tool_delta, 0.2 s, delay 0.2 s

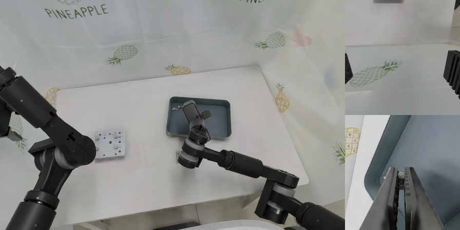R 91 844 494, 6 74 68, 43 59 -68, 5. L -421 594 322, 1 100 -1, 15 -1 -99, 80. Camera 943, 0 86 51, 100 0 0

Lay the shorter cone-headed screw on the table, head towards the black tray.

R489539469496497565496 L500500500500500500500
